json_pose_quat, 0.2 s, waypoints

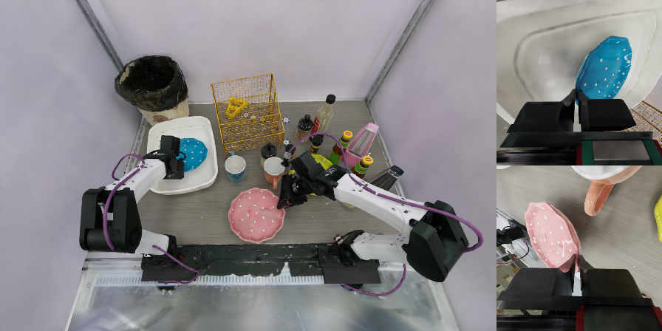R 163 -82 95, 15 52 -84, 23 -85 -48, 6. L 320 313 61, 38 33 -86, 92 0 40, 5. Camera -119 17 849, 51 2 -86, -1 -100 -3
{"right": {"position": [0.163, -0.082, 0.095], "rotation": [0.262, -0.955, -0.092, -0.104], "gripper": 0.006}, "left": {"position": [0.320, 0.313, 0.061], "rotation": [0.024, 0.659, 0.705, 0.260], "gripper": 0.005}}

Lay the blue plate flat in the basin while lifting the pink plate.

{"right": {"position": [0.167, -0.070, 0.111], "rotation": [0.295, -0.944, -0.098, -0.114], "gripper": 0.000}, "left": {"position": [0.341, 0.316, 0.082], "rotation": [0.056, 0.631, 0.714, 0.297], "gripper": 0.000}}
